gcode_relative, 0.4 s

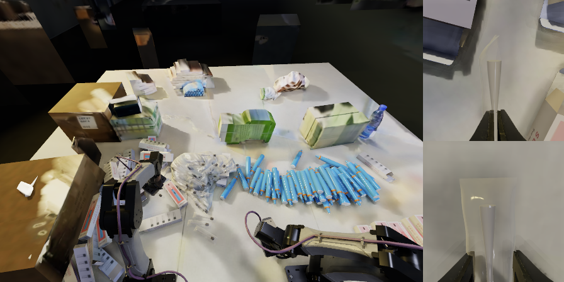R 118 -174 16, 25 5 -97, 19 -98 0, 26. L 382 343 62, 13 23 -96, 84 -54 -2, 2. Camera -98 61 882, 70 -2 -71, -5 -100 -2

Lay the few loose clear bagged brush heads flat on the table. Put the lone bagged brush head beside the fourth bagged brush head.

T1 G91 G1 X0.0 Y0.0 Z0.0 A0.0 B0.0 C0.0 S25.8
T2 G91 G1 X-8.1 Y-8.7 Z8.1 A0.0 B-0.2 C-5.1 S0.0
